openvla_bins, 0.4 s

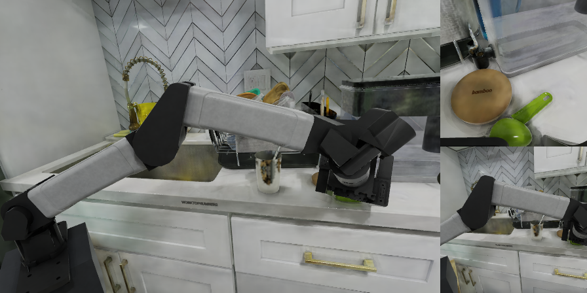R 296 117 486, 54 26 80, 81 12 -58, 74. Camera 543, -8 -95 -32

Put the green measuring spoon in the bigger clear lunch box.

128 128 128 128 128 128 254
